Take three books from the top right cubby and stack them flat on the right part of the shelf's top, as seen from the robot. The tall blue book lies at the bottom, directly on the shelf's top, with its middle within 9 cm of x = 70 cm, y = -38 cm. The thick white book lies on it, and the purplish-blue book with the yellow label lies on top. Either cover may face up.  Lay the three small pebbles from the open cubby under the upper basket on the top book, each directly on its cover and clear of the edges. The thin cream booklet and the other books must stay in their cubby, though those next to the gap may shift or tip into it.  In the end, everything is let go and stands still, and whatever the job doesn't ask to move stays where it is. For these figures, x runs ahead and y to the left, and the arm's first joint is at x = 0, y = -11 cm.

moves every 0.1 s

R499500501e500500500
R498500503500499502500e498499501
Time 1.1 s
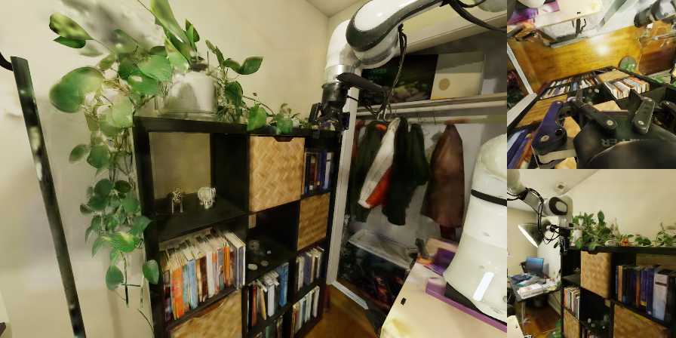C511 R559502394489599492408487462088e659427323

R496500507499498504500e496499502
R492500513499496506500e493498503
R489500521499494509500e490497505
R487500528499493512500e487496507
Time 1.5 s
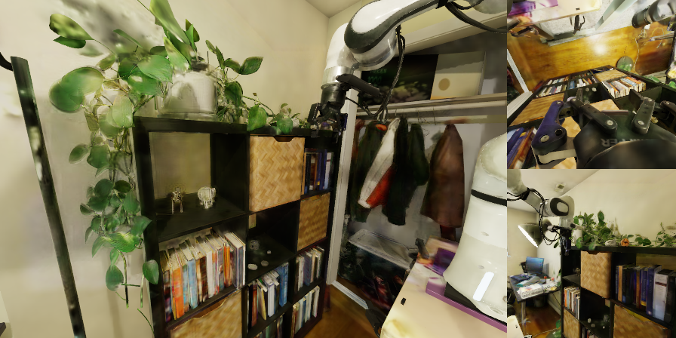C511 R557503397485599491410483459088e658427323

R485499534499492514500e485495509
R485498540500492516500e483495511
R486497547501492518500e481495513
R488496554504492519500e481495515
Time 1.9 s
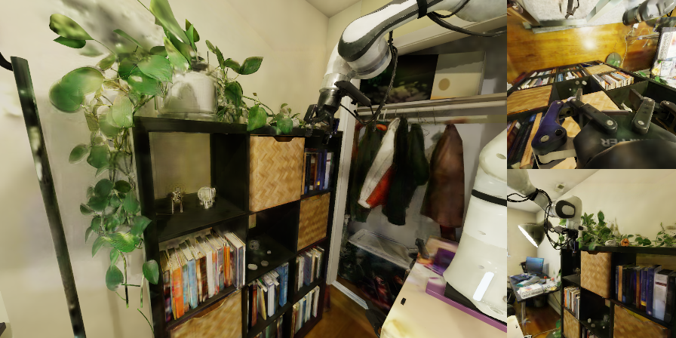C511 R554503408471595490417470452088e653426326

R491495561506492519500e481495517
R496495567509492519500e481495519
R501494572511493519500e481495520
R507495578514495519500e482496522
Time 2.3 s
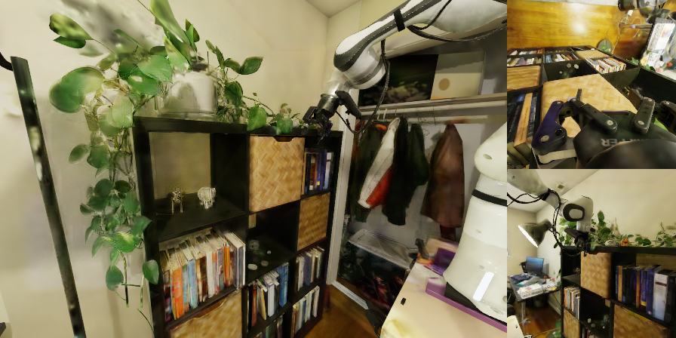C511 R554502426455589495427460444088e648424330

R515495582516497518500e483496523
R523496585518498516500e485497524
R532497586520500513500e486497525
R540498586522501511500e488498526
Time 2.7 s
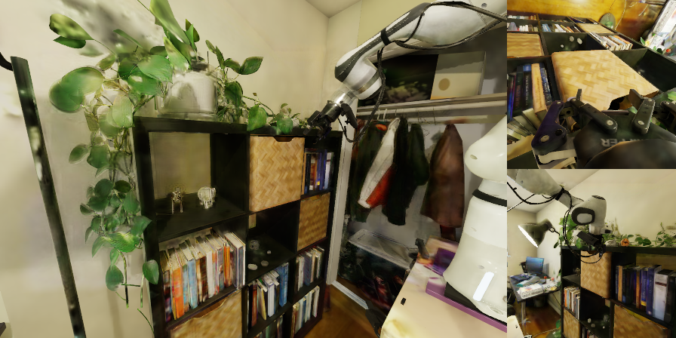C511 R561501451441580509434459437088e644423337

R548499584523503508500e490499526
R555501581523504506500e492499526
R561503577523505503500e494500526
R565504571522506501500e496500526
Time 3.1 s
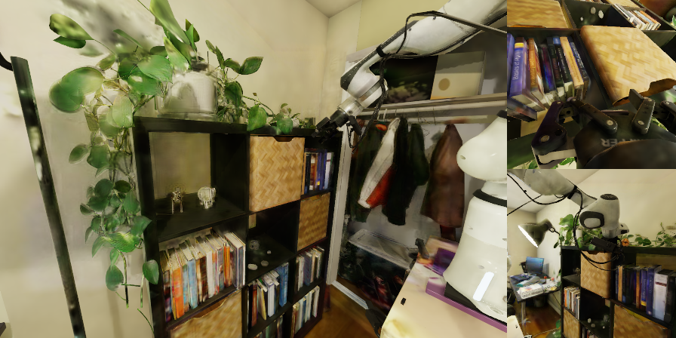C511 R578502474438573529433470432088e642423343

R568506565521506498500e497501525
R569506558520507496500e498501523
R569507551518507495500e499501522
R566507544516507494500e501501520
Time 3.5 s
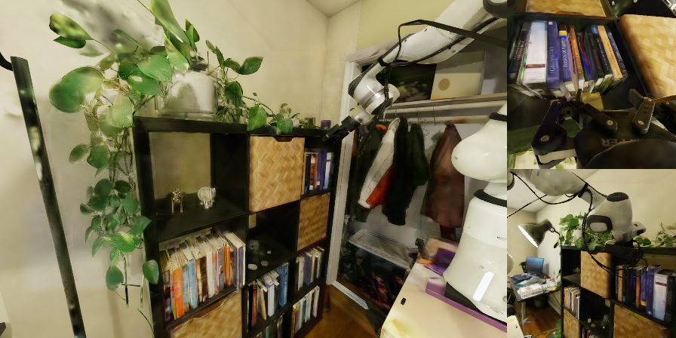C511 R599505490443568546427484433088e641423349

R561507537514507494500e501502518
R555506531512506494500e502502516
R546505524510505494500e501501513
R536503519508504495500e501501510
